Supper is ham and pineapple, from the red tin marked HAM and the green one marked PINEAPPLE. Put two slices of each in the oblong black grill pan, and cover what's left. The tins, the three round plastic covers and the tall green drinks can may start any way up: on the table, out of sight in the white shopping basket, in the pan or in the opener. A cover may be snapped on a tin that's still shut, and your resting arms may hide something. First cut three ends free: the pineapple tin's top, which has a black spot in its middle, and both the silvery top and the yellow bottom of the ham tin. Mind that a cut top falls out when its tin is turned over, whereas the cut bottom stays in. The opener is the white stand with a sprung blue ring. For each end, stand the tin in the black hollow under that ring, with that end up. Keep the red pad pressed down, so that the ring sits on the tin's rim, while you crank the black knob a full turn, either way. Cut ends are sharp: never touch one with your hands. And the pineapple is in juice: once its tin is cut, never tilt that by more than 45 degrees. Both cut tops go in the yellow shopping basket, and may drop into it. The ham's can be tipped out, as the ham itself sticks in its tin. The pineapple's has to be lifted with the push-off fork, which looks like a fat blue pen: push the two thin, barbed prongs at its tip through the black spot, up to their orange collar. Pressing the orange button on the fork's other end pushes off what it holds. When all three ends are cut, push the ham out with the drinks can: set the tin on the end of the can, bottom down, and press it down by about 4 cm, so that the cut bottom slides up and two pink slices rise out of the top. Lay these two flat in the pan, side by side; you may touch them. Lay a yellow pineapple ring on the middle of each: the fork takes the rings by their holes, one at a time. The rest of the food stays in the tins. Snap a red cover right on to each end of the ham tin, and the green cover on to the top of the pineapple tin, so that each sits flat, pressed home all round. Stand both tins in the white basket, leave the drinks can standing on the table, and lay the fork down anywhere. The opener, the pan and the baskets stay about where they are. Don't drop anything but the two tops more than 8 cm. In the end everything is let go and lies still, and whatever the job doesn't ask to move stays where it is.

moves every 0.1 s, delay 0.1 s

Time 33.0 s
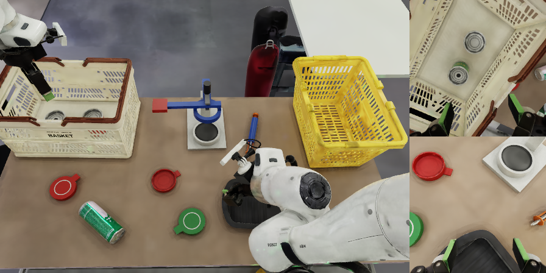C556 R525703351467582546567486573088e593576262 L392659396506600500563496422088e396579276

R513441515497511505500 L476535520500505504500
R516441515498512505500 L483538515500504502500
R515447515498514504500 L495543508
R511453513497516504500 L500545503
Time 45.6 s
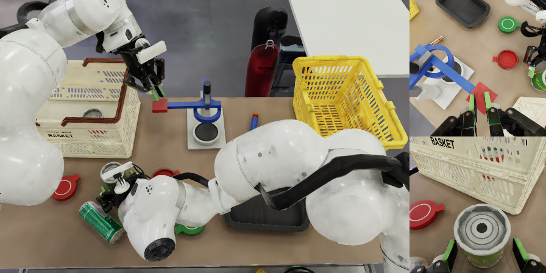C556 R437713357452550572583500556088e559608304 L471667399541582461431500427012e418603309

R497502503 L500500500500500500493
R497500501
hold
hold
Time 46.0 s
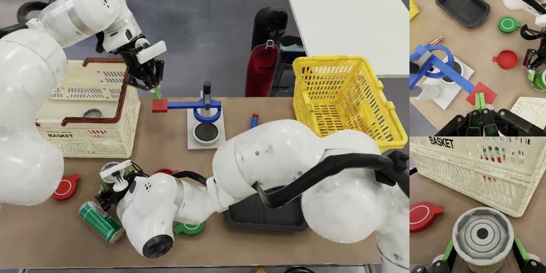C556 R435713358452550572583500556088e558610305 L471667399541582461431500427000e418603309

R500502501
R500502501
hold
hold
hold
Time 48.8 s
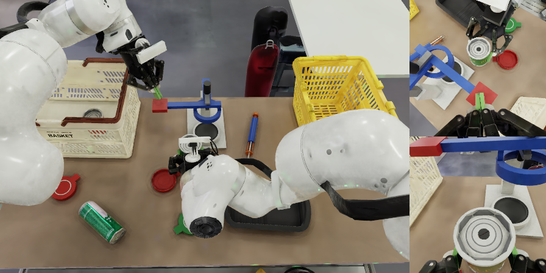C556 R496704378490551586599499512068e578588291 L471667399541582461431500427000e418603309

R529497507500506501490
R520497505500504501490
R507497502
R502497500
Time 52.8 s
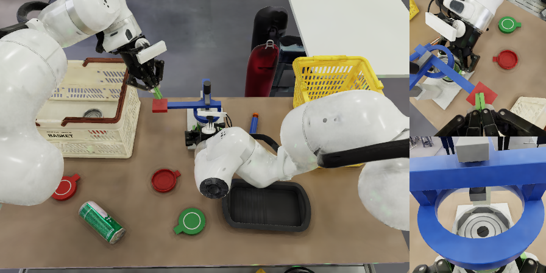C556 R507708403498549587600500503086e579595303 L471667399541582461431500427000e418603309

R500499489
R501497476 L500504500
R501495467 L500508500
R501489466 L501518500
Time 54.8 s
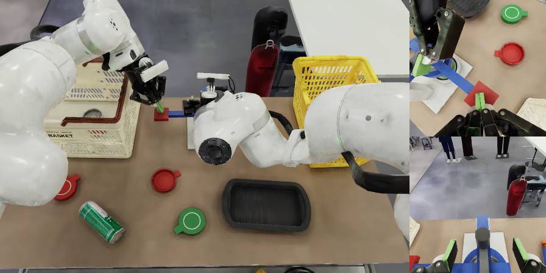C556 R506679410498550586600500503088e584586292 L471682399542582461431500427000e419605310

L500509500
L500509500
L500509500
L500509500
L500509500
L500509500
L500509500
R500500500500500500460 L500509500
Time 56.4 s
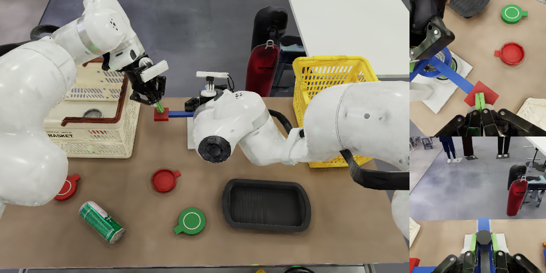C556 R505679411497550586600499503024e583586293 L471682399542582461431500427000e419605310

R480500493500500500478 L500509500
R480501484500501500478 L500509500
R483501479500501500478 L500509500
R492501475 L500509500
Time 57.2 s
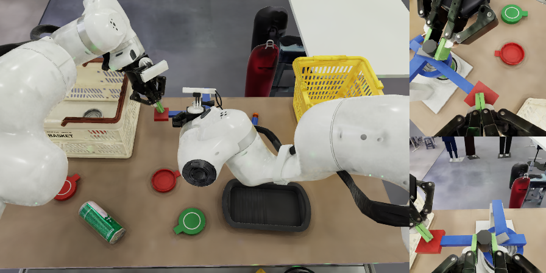C556 R498679396497550587600499504023e582584286 L471682399542582461431500427000e419605310

R525500486 L500509500
R527500496 L500509500
R529500502 L500509500
R524500511 L500509500
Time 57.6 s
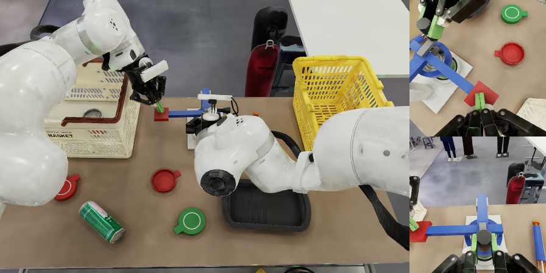C556 R509679392498550586600499503023e585580279 L471682399542582461431500427000e419605310

R521500516 L500509500
R513500521 L500509500
R509500525 L500509500
R501500528 L500509500
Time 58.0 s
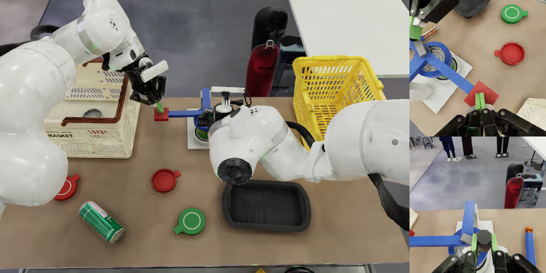C556 R515679399497550586600499504023e587581281 L471682399542582461431500427000e419605310

R494500527 L500509500
R486500523 L500509500
R481500519 L500509500
R476500511 L500509500
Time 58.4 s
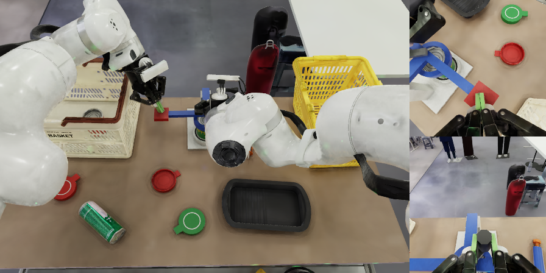C556 R512679409497550586600499504023e585584289 L471682399542582461431500427000e419605310

R474500505 L500509500
R480501499 L500509500
R486501496 L500509500
R495501498 L500509500
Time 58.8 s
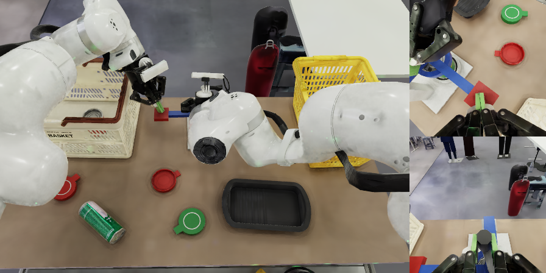C556 R503679410497550587600499504023e582587293 L471682399542582461431500427000e419605310

L500509500
L500509500
L500509500
L500509500
L500509500
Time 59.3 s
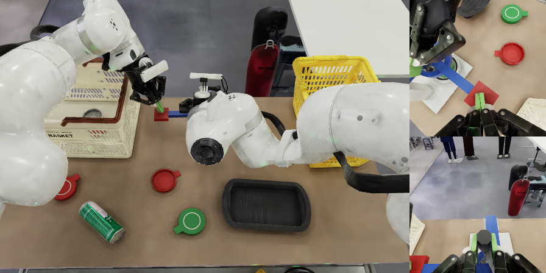C556 R502679410497550587600499503023e582587293 L471682399542582461431500427000e419605310

L500509500
L500509500
R500500500500500500540 L500509500
R500500500500500500540 L500509500
R500500496500500500540 L500509500
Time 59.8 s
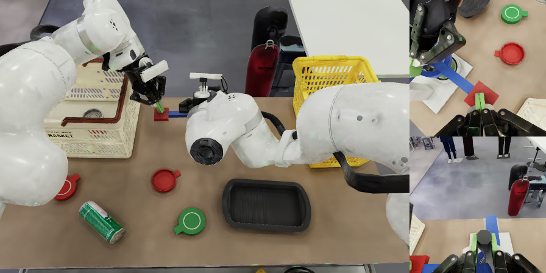C556 R502679409498550586600499503027e582587293 L471682399542582461431500427000e419605310

R500498493500500500540 L500509500
R501496482501500500540 L500509500
R501496475501500500537 L500509500
R501495467501500500527 L500509500
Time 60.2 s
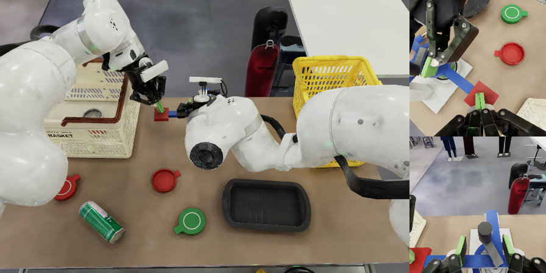C556 R501680405497551586600499504065e582586290 L471682399542582461431500427000e419605310

R502495465501501500518 L500509500
R503499465501501500509 L500509500
R503502466 L500509500
R505517476 L500505500
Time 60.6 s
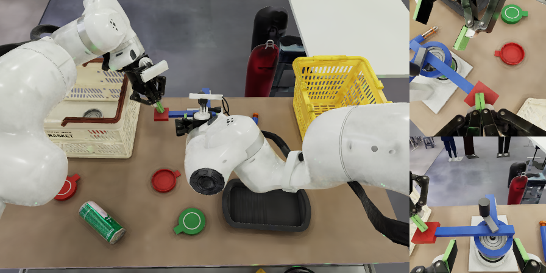C556 R502680391497550586600499503088e583582282 L471682399542582461431500427000e419605310

R508527484 L500501500
R509543497 L500490500
R509549505 L500478500
R507543515 L498468501500498500500
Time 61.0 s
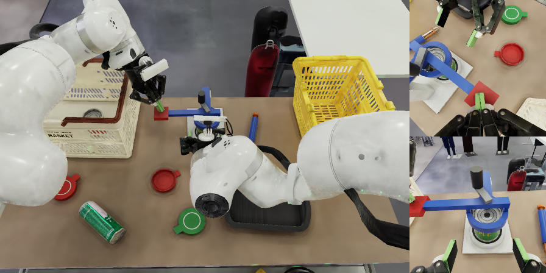C556 R505694385498551586600499503088e581583284 L471680399542582461431500427000e419604309

R504531521 L495467501500496501500
R500514528 L488470503502488503500
R500508530 L484471503504482505500
R499502529 L477474502506475507500
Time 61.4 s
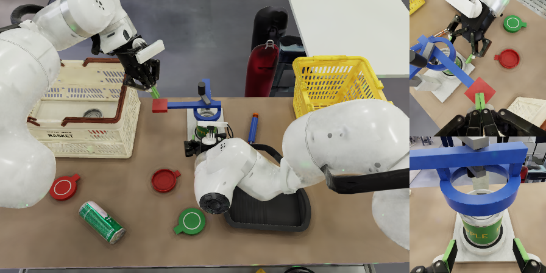C556 R507706394498550587600499502088e578590296 L468666400543584467441499419000e416599305

R499501524 L473478502505470509500
R499500516 L470483504505467510500
R499499510 L469485504504467511500
R500498504 L469489505502466512500
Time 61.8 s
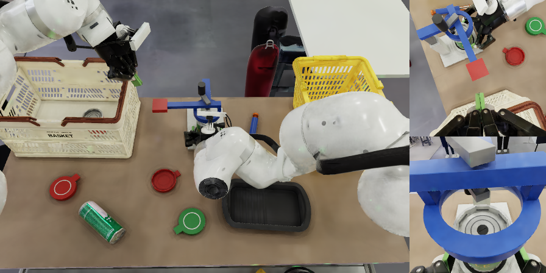C556 R507708402498550587600499503088e578594301 L456655402540591492483499401000e410586289

R500498502 L469491505500466512500
R500498501 L467495505499466512500
R500498501 L467497505498466512500
R500498501 L467501505496466512500
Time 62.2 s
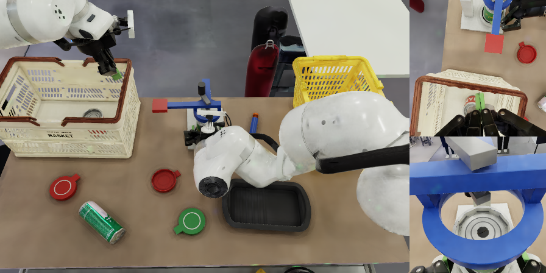C556 R506708403498550587600499503088e578594301 L442652404523597508535499406000e406582281

R500498501 L468504505494465511500
L472505505493470509500
L476504505494475507500
L484502503496483504500
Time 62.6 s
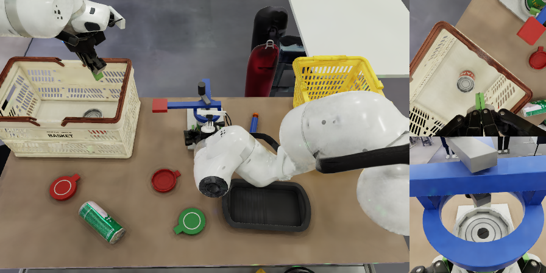C556 R506707403498550587600499503088e578594301 L429653405506600506574499433000e407582282

L490502502498490503500
L496500500499496501500
hold
hold
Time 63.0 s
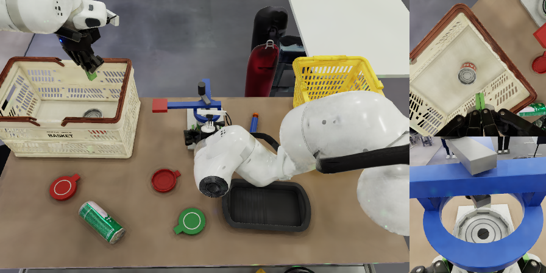C556 R506707403498550587600499503088e578594301 L425654405502600503582500443000e408583284

hold
hold
R500500500500500500460 L499501501499496500540
R500500500500500500460 L498502501498491501540
R500500500500500500460 L496504501496482502540
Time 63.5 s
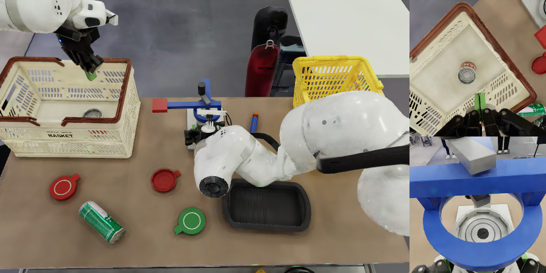C556 R506707403498550587600499503080e578594301 L425654405502600502585500447008e408584285

R500500500500500500460 L494505500494474503540
R500499500500500500460 L491506500492467503540
R500498500500500500460 L491506501491462502540
R500494500500500500460 L490506501491461501540
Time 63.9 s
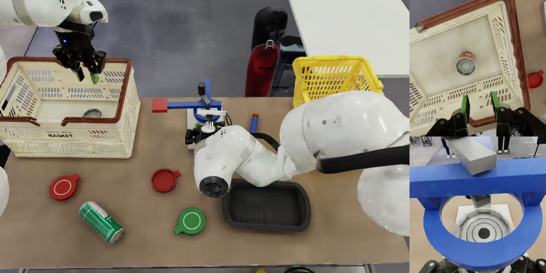C556 R506707403498550587600499503068e578594301 L421657405499600492599500487044e411587291

R500490500 L490506501491461499539
R500488496 L491506501491461497530
R500490491 L491507501491461496521
R500494481 L491507501491461495512
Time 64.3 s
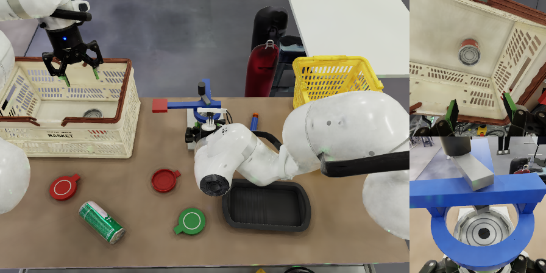C556 R507704402497550587600500503068e579592299 L417660405510598481589500546080e412592298

R499496474 L492507501492461494500
R500497466 L491507501494461493500
R501497463 L492508501495461492500
R510497463500503500490 L494513500497466492500
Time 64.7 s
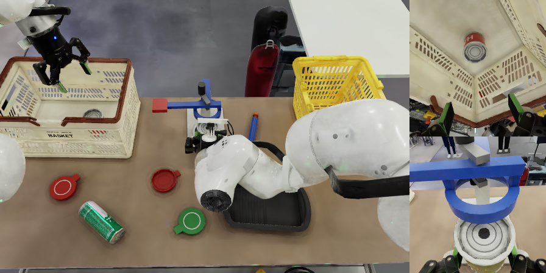C556 R507703390497550586600500504068e579588292 L413663405530594482548501588088e408592300

R518497465500506500490 L494518500499471493500
R533497473501511500490 L497529500500480496500
R543497479501516500490 L500535499500488497500
R553498486501520499490 L501541500500495499500
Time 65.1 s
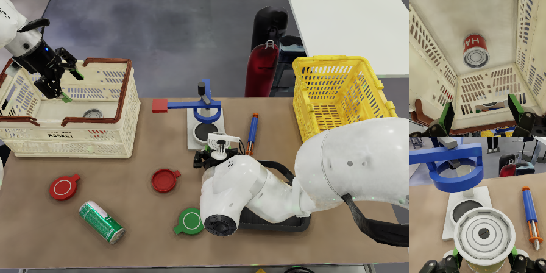C556 R518703378507550586600500491068e581583283 L410672405543590494513500599088e406588295

R555498490500522499490 L501544501
R557499492500523499490 L501540501
R556501492500523500490 L500534501
R551505493500521499490 L499520501
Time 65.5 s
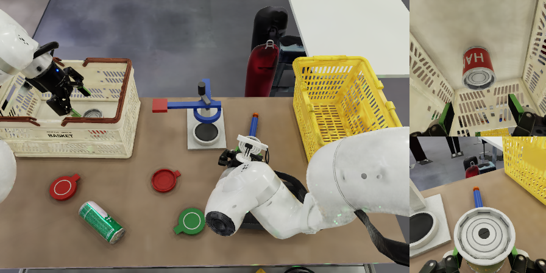C556 R542703374535550579591500460068e583581279 L410689405543590495511500599088e408591298

R547511493500519499490 L500512500
R533517496500514500490 L501504500
R522521498500510500490 L500503500
R509518500500505499490
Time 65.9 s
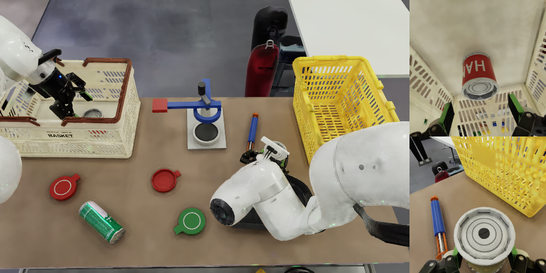C556 R560708372553550568579500438068e583582282 L410693405543590495511500599088e409592299

R503514501
R498508501
R499504501
R499503501
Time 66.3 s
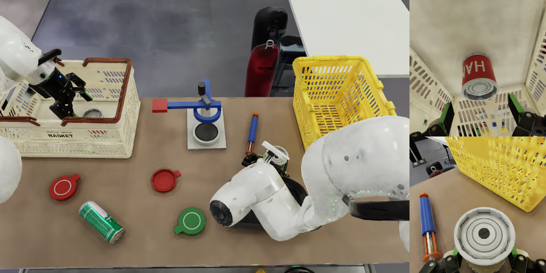C556 R562713372556549567577500436068e582584287 L410693405543590495511500599088e408592299

R499503501
R499503501
R499503501
R499503501
R499503501
R499503501
R499503501
R499503500 L501504500
R499503500 L503508500
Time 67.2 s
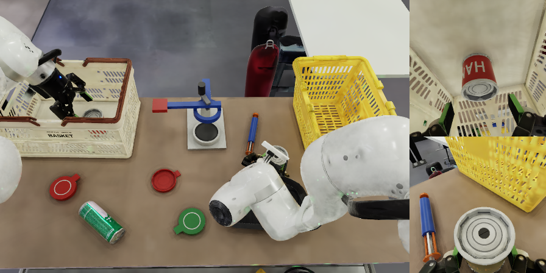C556 R562713372556549567577499436068e582584287 L410694405544590496511500599088e409592299

R499503500 L505517500
R499503500 L507524500
R499503500 L507527500
R499503500 L507526500
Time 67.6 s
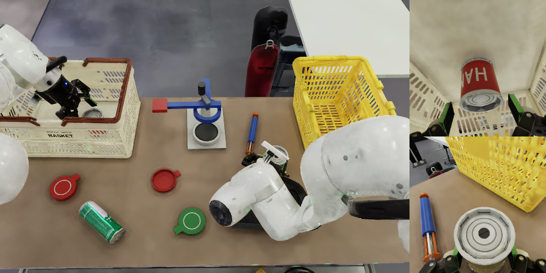C556 R562713372556549567577499436068e582584287 L413701405544590495511500599088e410594301

R499503500 L505517500
R499503500 L503510500
R499503500 L501503501
R499503500
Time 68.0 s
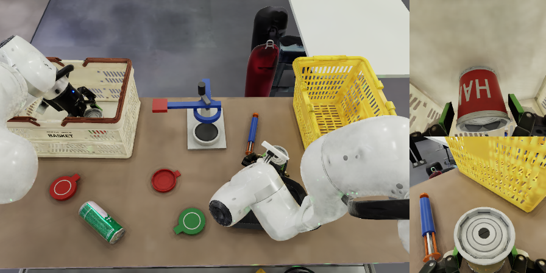C556 R562713372556549567577499436068e582584287 L415708405544590496511500599088e412596303

R499503500
R499503500
R499503500
R499503500
R499503500
R499503500
R499503500500500501520 L500499500499500500460
R499503500500500501520 L500499500499500500460
R499503500500500501520 L500500500500500500460
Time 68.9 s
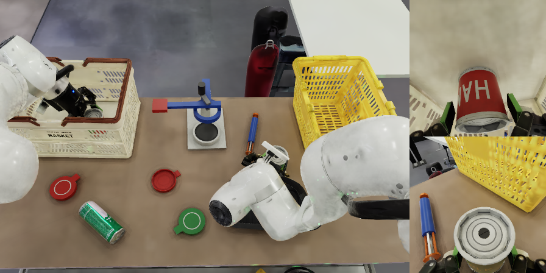C556 R562714372556549567577500436071e582584287 L415708405544590495511500599080e412596304

R499501500499500500514 L499500499500500500460
R497496498 L500497499500500500460
R495494495 L500493499500500500460
R491488489 L500482499500500500460
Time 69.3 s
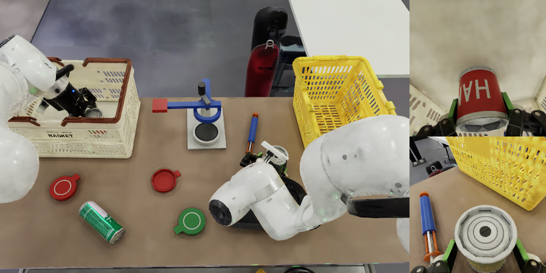C556 R561714372555550567577500436088e582584287 L415708405544590495511500599069e411596303

R488483484 L500473499
R485477481498501501500 L500461499
R485475481496503504500 L499455499
R488473487489506511500 L500446498
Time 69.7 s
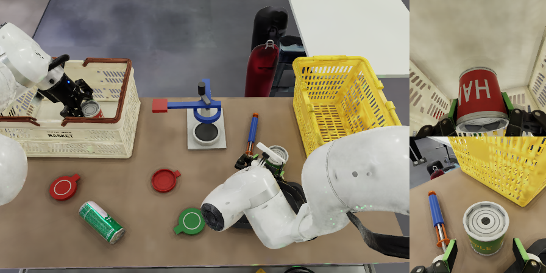C556 R555707366555552565576500435088e583581279 L415696406544590496511500599069e409592299

R491474491483507516500 L500442498
R495472499479509522500 L500440499
R497473500477511525500 L500441499
R495473501476511528500 L500443497
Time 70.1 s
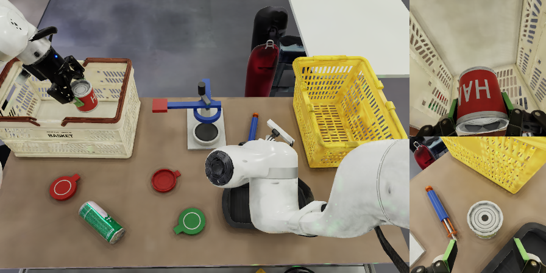C556 R552696363545578542567501426088e590576265 L415672406544590496511499599069e405587293

R494472501477511530500 L501444496499501502490
R493472500479511531500 L504455488500507504490
R494471501480511532500 L509464481501513507490
R494474501484509529500 L515479470503519510490
